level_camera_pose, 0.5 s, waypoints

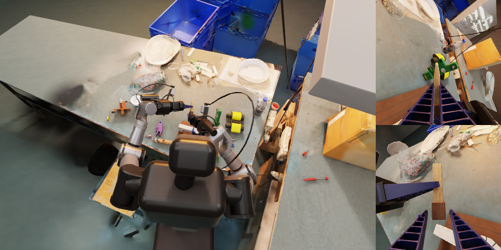R 35 1042 653, -38 45 81, 86 49 13, 40. L 32 1021 699, 86 38 35, 50 -77 -40, 10. Camera 1221, 1 87 49, 100 -1 0
R509761413462545581586549513040 L508755425586538535550423460010

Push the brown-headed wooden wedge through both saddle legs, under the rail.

R508761414463545581586549513000 L508755425586537535550423460000
